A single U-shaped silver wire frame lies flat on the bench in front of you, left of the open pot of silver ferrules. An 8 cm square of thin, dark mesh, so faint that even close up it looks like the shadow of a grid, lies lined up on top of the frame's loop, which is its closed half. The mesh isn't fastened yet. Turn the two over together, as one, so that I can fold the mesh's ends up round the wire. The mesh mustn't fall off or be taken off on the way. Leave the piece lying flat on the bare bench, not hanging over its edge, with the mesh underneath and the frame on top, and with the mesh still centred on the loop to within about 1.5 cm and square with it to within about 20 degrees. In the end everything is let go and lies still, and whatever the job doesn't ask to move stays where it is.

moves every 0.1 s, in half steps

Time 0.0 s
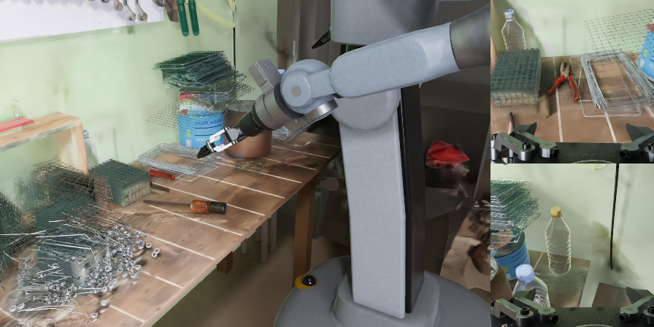C523 R550559606423561520527501596103e675508530 L482597488439561550561497579104e598519403

L511508519490514499460
L525516538480526499460
L527512548480532499460e428518452
L527512546480532499460e421518453
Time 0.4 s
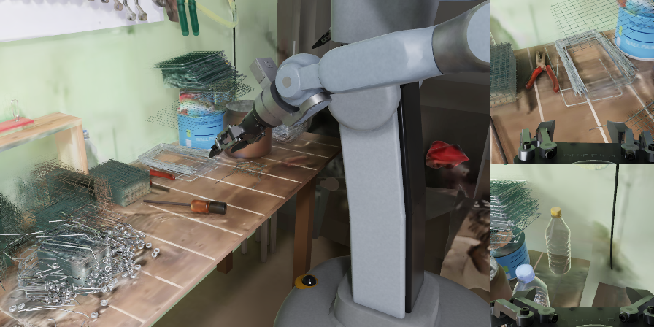C523 R550559606423561520527501596103e675508530 L488602494449570551575506566057e590521397

L525514539479532501460
L529514540480532499464
L527516532480532499480
L527514530480532499492
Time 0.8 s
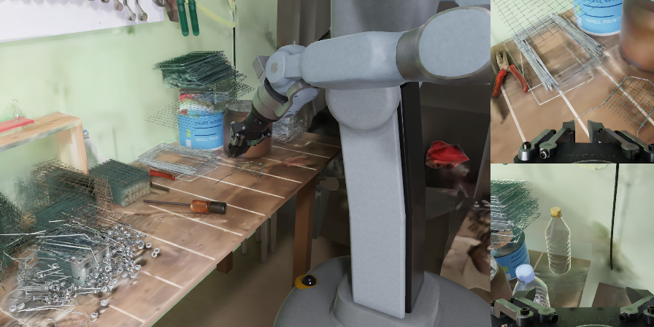C523 R550559606423561520527501596103e675508530 L493605500460577550586514548016e577525392

L527516523478532498500
L525512523480532499500
L526512519480528499500e569546594
L523514514480526497500e535538573
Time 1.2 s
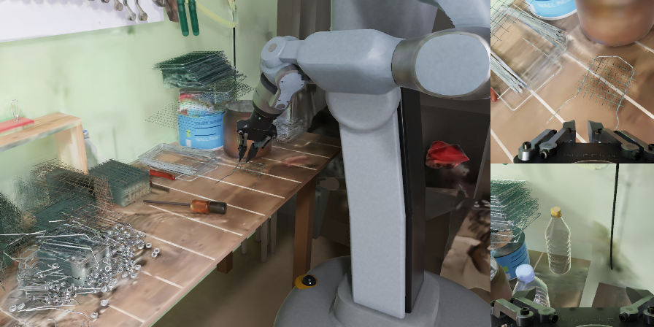C523 R550559606423561520527501596103e675508530 L501610504474587542596519520016e579533403

L520512511480530497500
L516514508480530499500
L518514503478530498500e469528525
L518514503480530499500e467526523
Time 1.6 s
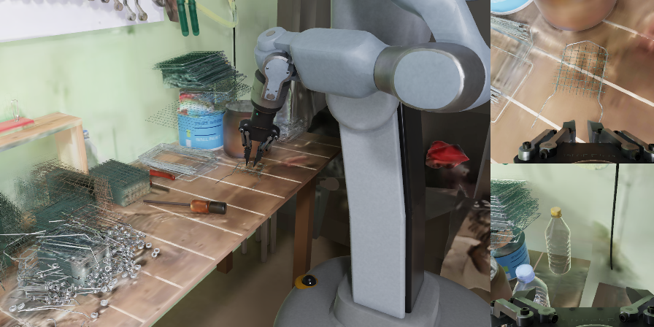C523 R550559606423561520527501596103e675508530 L505613504483593532598519495016e575538408

L509506506490518499500
L508508500488516499500
L510508494484522500500e480518522
L504506499485520500500e498518532
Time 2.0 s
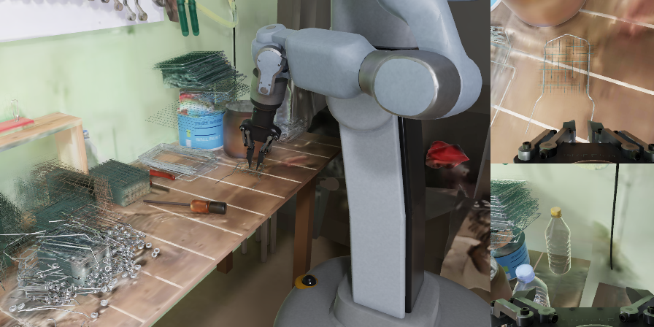C523 R550559606423561520527501596103e675508530 L507615503488596524596517479016e569542411

L509506498488518497500
L506506493486520498500
L504506491485520500500e481514518
L502504499492512500500e501510521
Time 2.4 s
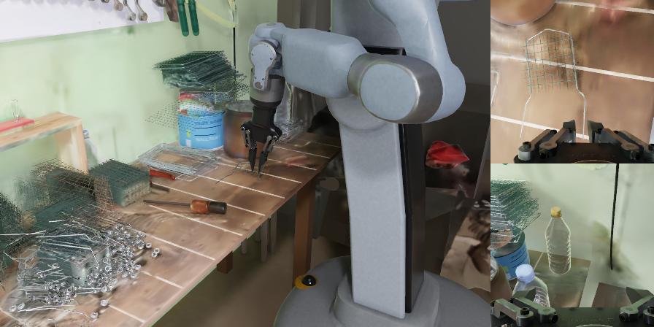C523 R550559606423561520527501596103e675508530 L508616502491598516593514465016e566544414

L501502502
hold
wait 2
L498510501499500496500
L498520501496502491500
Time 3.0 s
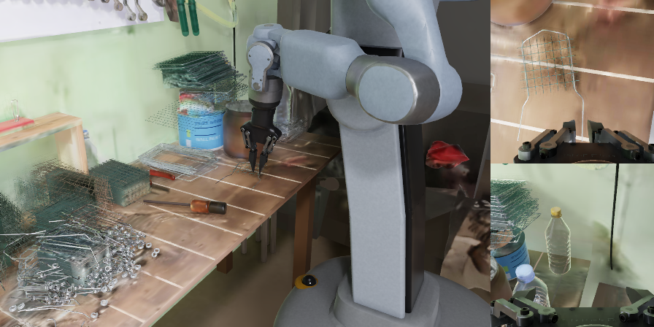C523 R550559606423561520527501596103e675508530 L509617502493599515593512464016e565545415

L498524501496502491500
L498522501498502491500
L500518500498502493500
L498512500e497506514
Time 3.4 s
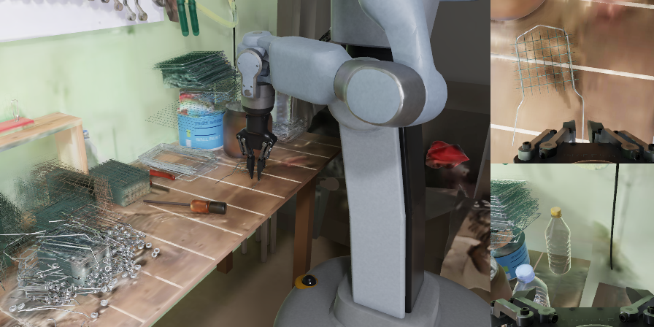C523 R550559606423561520527501596103e675508530 L508621502499599513593506463016e562547418

L502512500e504504509
L502514499
L502512499
L502508499
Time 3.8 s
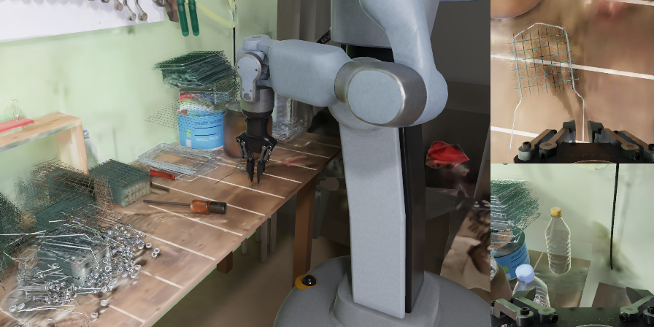C523 R550559606423561520527501596103e675508530 L508623502499599513593506463016e562547419

L502506500
L502506500500500498494
L502506500500500498494
L500502500500500500487
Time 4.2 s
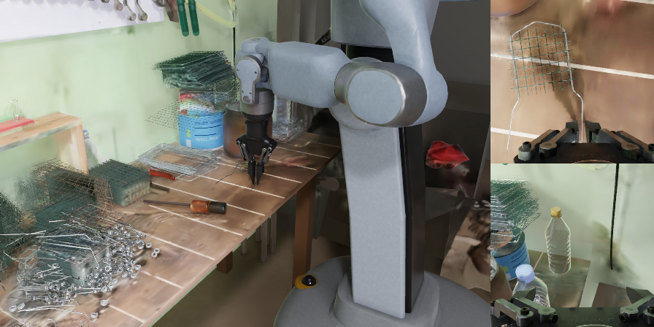C523 R550559606423561520527501596103e675508530 L508624502500599513593505463007e562547419

L500500502500500500491
hold
hold
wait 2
L501496482500508500500
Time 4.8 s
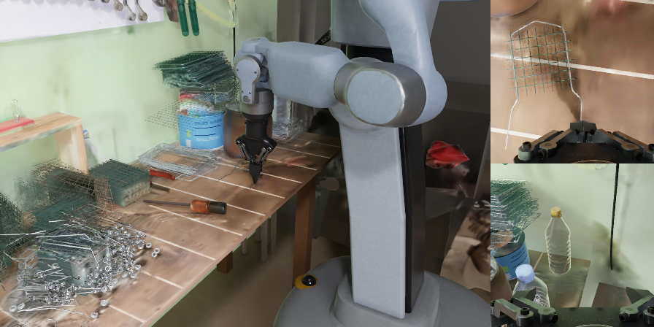C523 R550559606423561520527501596103e675508530 L508624502500599513592505461001e562547418

L500494461500516500500
L498494437500522500500
L498496429500526500500
L496498450500518502500e474472440
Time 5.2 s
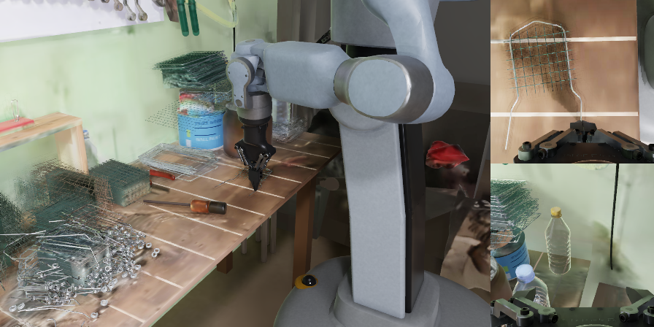C523 R550559606423561520527501596103e675508530 L508623492503599513586504448001e560543409

L498498452500518502500e465466435
L501498440500526500500
L500500452498518501500
L499498454500518502500
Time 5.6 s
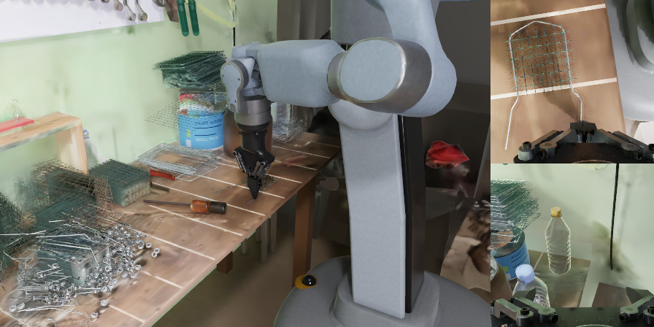C523 R550559606423561520527501596103e675508530 L508624481504599511578504438001e555536398

L503498447502526500500e458446431
L498500452500518500500e455452443
L499498463498516500500
L505498464500518500500
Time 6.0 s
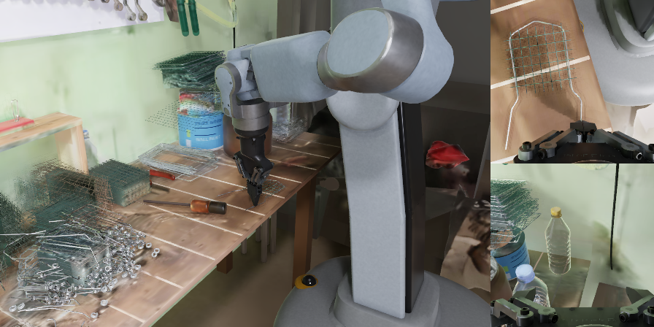C523 R550559606423561520527501596103e675508530 L508623472506599511567505426001e547527387

L502498461500518500500
L503498472500512500500e473464470
L500500477500510500500e472468474
L503500480500510500500
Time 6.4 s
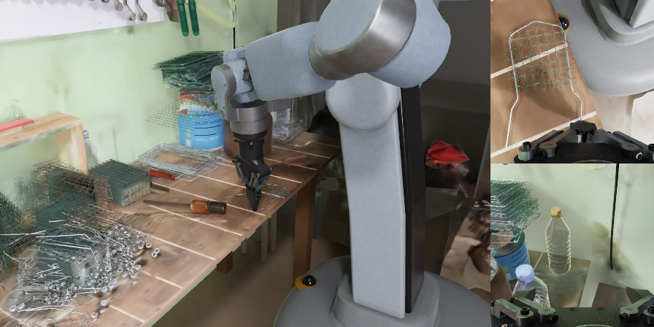C523 R550559606423561520527501596103e675508530 L508623466507599511560505420001e543521382

L504500483500508500500
L504500485500506500500
L502500486500506500500
L502500484500508500500e483478485
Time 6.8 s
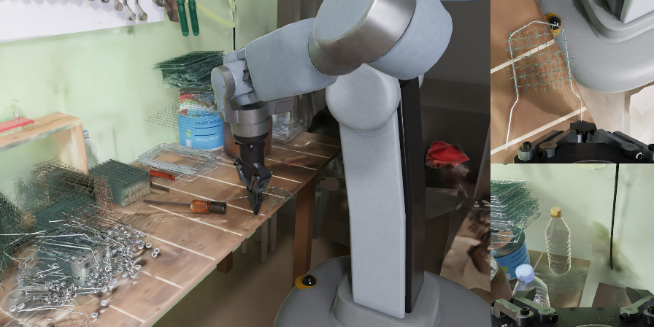C523 R550559606423561520527501596103e675508530 L508624463507599510556505417001e542518380

L502500486500506500500e483478485
L502500490
L505500497
hold
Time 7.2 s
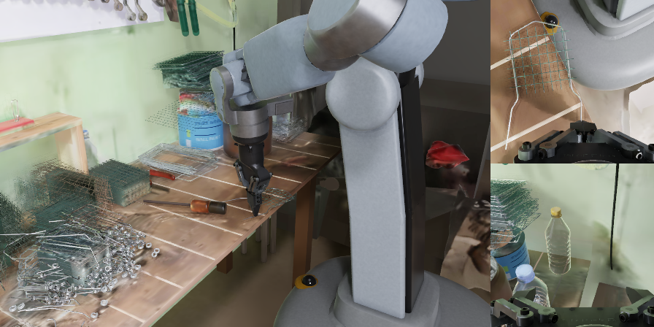C523 R550559606423561520527501596103e675508530 L508624462507599510554505416001e540516378

hold
L502500499500502500514
L502500500500502500514
L503488503505500503511
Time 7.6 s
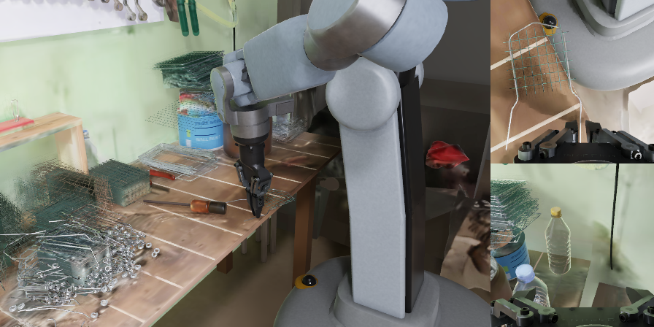C523 R550559606423561520527501596103e675508530 L508623462507599511554505416012e541514377

L503474503511498507500
L511466505519496515513
L516464508525494523513
L531466506527494522509
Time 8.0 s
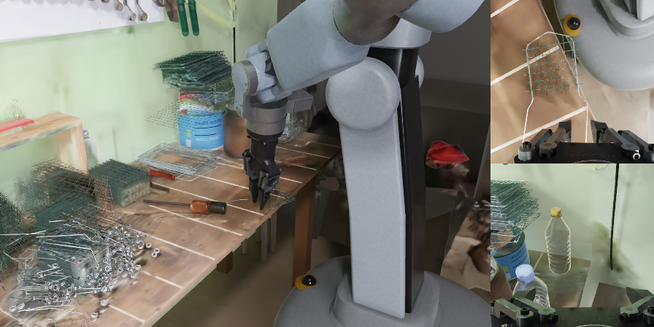C523 R550559606423561520527501596103e675508530 L509618463495597523554522419024e547505372

L531470508527494522500
L535476509526494521500
L539480510526494521500
L538486512527494522500
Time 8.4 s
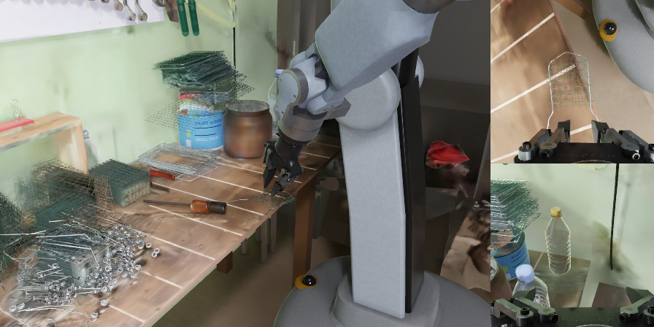C523 R550559606423561520527501596103e675508530 L515611467476586545550551430026e562491368

L539496508526492521500
L542504505524492521500
L544508507526494521500
L540514506526494521500
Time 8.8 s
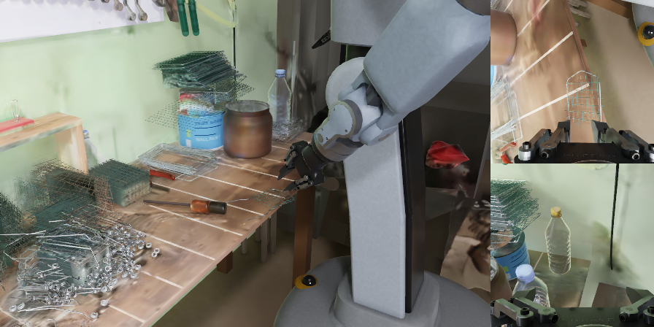C523 R550559606423561520527501596103e675508530 L522610471460569560542572445026e574489371

L538522504524492521500
L529526507526492521500
L529532509526494521500
L521540505523494522500
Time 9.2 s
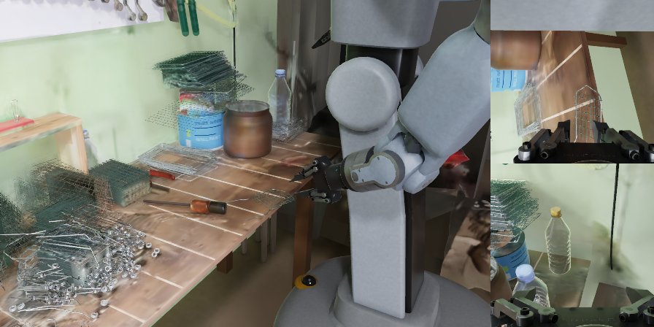C523 R550559606423561520527501596103e675508530 L528613474447547570531588464026e583499378

L517542504522494520500
L510534501513496512500
L506530500512498509500
L501520502515498512500
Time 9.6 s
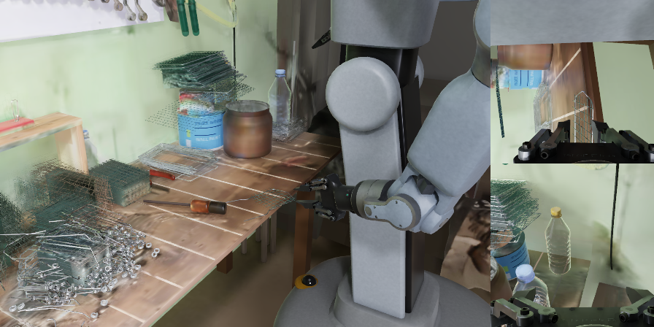C523 R550559606423561520527501596103e675508530 L529617475440531574521595477026e586510386

L502524500513496512500
L502522499508498508500
L502520500512498511500
L500516502517496515500
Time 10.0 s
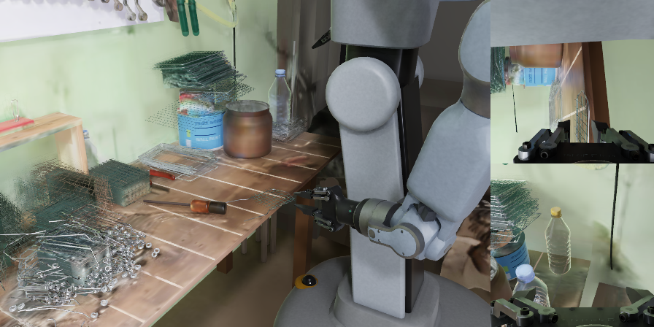C523 R550559606423561520527501596103e675508530 L529620476436518575513598488026e586520393

L501522502517496515500
L502520499508498508500
L500516498
L502504499
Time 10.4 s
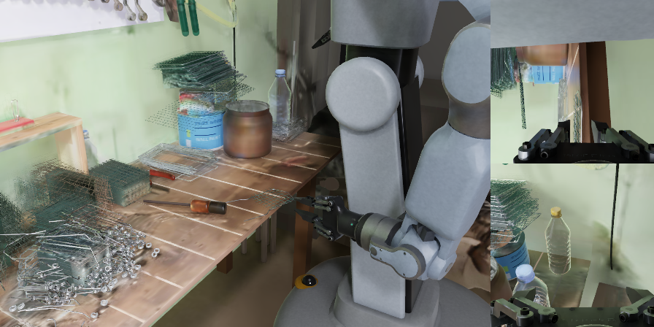C523 R550559606423561520527501596103e675508530 L529622476434511575508599493026e585527399

hold
hold
L493500513
L484500521
L481498524
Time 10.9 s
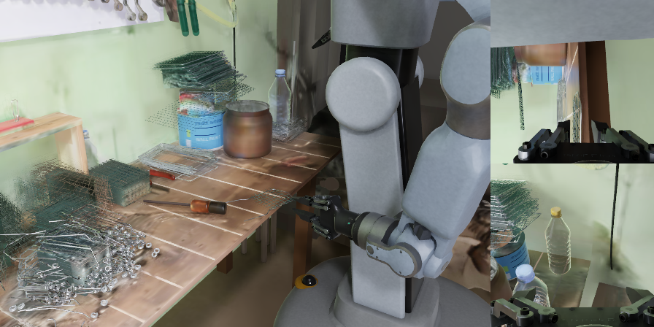C523 R550559606423561520527501596103e675508530 L528623477434511575508599493026e584527400

L484496521
L487498517
L488498515
L490496514
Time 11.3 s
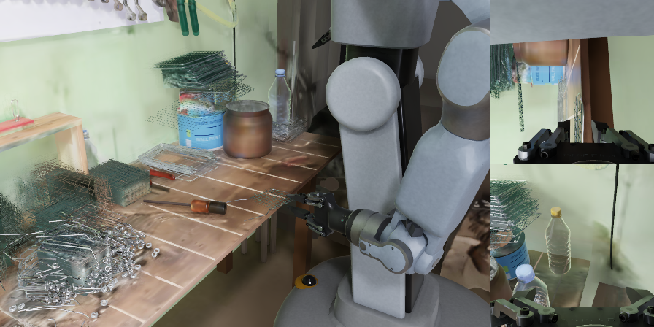C523 R550559606423561520527501596103e675508530 L526623480434511575508599493026e584528400

L493496511e489500493
L494498507e487500493
L495496505500502500475
L495494503500500500475
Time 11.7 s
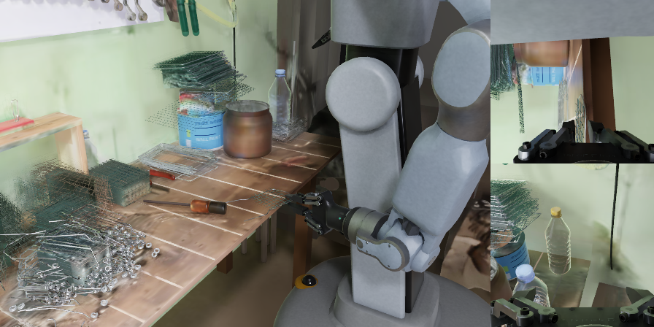C523 R550559606423561520527501596103e675508530 L525622481435511575508599493017e582528399

L498492501500500500484
L500496498
hold
hold
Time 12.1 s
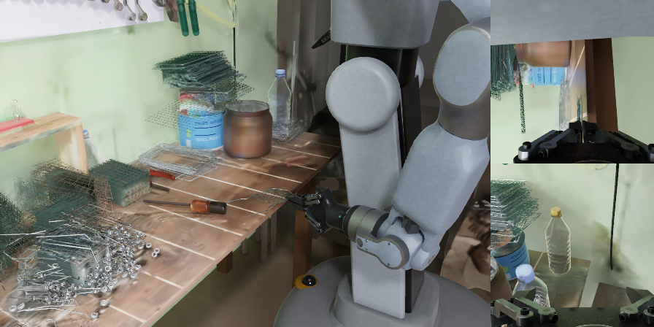C523 R550559606423561520527501596103e675508530 L525621481435511575508599493003e582527398

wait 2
L498482500497500497498
L498466500493500496498
L487432501495500486498
L474412504500498477498
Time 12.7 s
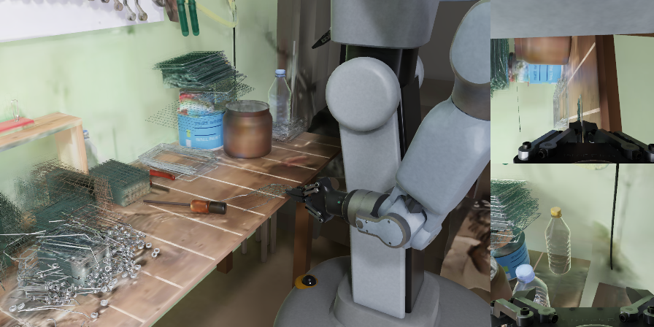C523 R550559606423561520527501596103e675508530 L523615480436521574517598488003e583517389

L457392506505496474498
L448390509507496471498
L444388508510494470498
L446394509512492468498
